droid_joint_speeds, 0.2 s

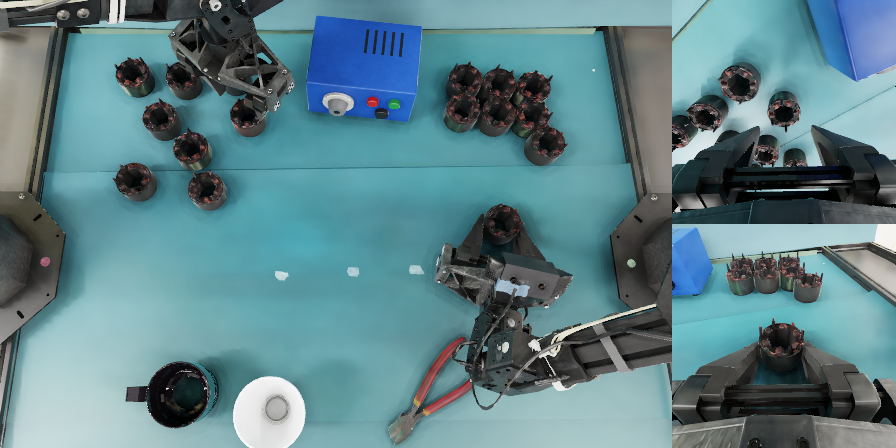R joints 25 34 36 131 -86 -16, 58 -221 15, 93 -22 -29, -23 -97 0, 44. L joints 34 16 12 0 61 -24, 223 128 73, 1 -1 -100, -54 -84 1, 63. Camera -129 3 677, 28 0 -96, 0 -100 0

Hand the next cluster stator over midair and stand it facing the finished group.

[0.00, -0.01, 0.00, 0.00, 0.00, 0.02, 0.68, 0.00, 0.00, 0.00, 0.00, 0.00, 0.00, 0.00]
